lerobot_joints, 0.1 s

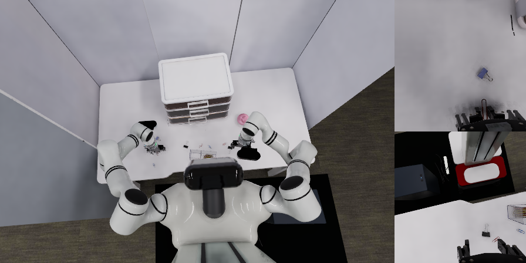R joints 33 103 -115 -97 43 102 243, 266 -180 139, 0 -1 -100, 19 98 0, 58. L joints -47 -91 154 55 -75 -50 -35, 312 259 11, 0 0 -100, 1 -100 0, 19. Camera -20 41 1324, 31 -1 -95, -7 -100 -1
{"right_j1.pos": 33.0, "right_j2.pos": 102.5, "right_j3.pos": -115.2, "right_j4.pos": -97.5, "right_j5.pos": 43.0, "right_j6.pos": 102.4, "right_j7.pos": 242.5, "right_grip.pos": 93, "left_j1.pos": -46.9, "left_j2.pos": -91.4, "left_j3.pos": 154.5, "left_j4.pos": 54.6, "left_j5.pos": -74.7, "left_j6.pos": -50.2, "left_j7.pos": -34.9, "left_grip.pos": 30}

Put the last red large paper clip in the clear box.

{"right_j1.pos": 33.0, "right_j2.pos": 102.5, "right_j3.pos": -115.2, "right_j4.pos": -97.5, "right_j5.pos": 43.0, "right_j6.pos": 102.4, "right_j7.pos": 242.5, "right_grip.pos": 93, "left_j1.pos": -46.9, "left_j2.pos": -92.1, "left_j3.pos": 154.5, "left_j4.pos": 53.7, "left_j5.pos": -74.5, "left_j6.pos": -50.0, "left_j7.pos": -34.8, "left_grip.pos": 4}
